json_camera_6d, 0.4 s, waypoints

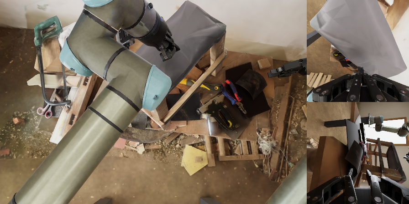R 527 -128 956, -96 19 20, -25 -22 -94, 37. L 62 -158 634, 51 14 85, -19 -95 27, 0. Camera 939, 1 -27 -96
{"right": {"position": [0.527, -0.128, 0.956], "rotation": [0.136, 0.956, -0.259, -0.246, -0.221, -0.944], "gripper": 0.037}, "left": {"position": [0.062, -0.158, 0.634], "rotation": [-0.837, 0.296, 0.461, -0.188, -0.945, 0.266], "gripper": 0.000}}

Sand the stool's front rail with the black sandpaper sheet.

{"right": {"position": [0.499, -0.123, 0.966], "rotation": [0.144, 0.954, -0.262, -0.252, -0.221, -0.942], "gripper": 0.036}, "left": {"position": [0.062, -0.158, 0.634], "rotation": [-0.837, 0.294, 0.461, -0.186, -0.946, 0.265], "gripper": 0.000}}
